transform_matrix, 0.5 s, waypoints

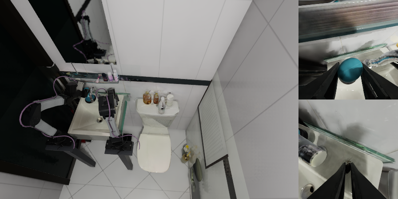R 422 -90 160, 66 34 -67, 46 -89 1, 11. L 413 107 270, 79 -21 -58, -26 -97 0, 46. Camera -338 -482 1302, 56 4 -83, 7 -100 0
right matrix: 0.593 0.465 0.657 0.422 0.318 -0.885 0.339 -0.090 0.740 0.008 -0.673 0.160; gripper: 0.011
left matrix: 0.558 -0.259 0.789 0.413 -0.148 -0.966 -0.212 0.107 0.816 0.001 -0.577 0.270; gripper: 0.046

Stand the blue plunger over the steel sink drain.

right matrix: 0.596 0.465 0.655 0.421 0.319 -0.885 0.338 -0.090 0.737 0.007 -0.676 0.159; gripper: 0.008
left matrix: 0.520 -0.426 0.740 0.300 -0.246 -0.905 -0.348 0.089 0.818 -0.001 -0.575 0.257; gripper: 0.001
